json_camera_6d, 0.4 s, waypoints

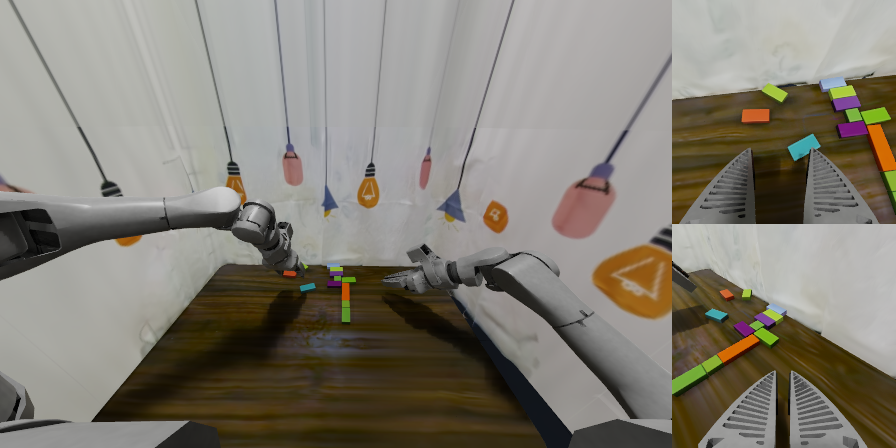R 184 206 703, -53 32 78, 72 -31 62, 14. L -159 179 704, 6 56 82, 99 7 -12, 70. Base. Camera 584, 0 -89 -46
{"right": {"position": [0.184, 0.206, 0.703], "rotation": [-0.443, -0.894, 0.064, 0.719, -0.312, 0.621], "gripper": 0.014}, "left": {"position": [-0.159, 0.179, 0.704], "rotation": [0.128, -0.823, 0.553, 0.990, 0.072, -0.123], "gripper": 0.070}, "base": [0.000, 0.000, 0.000]}

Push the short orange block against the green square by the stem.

{"right": {"position": [0.184, 0.206, 0.703], "rotation": [-0.443, -0.894, 0.065, 0.720, -0.312, 0.620], "gripper": 0.016}, "left": {"position": [-0.196, 0.186, 0.806], "rotation": [0.093, -0.874, 0.478, 0.994, 0.053, -0.097], "gripper": 0.072}, "base": [0.001, 0.000, 0.000]}
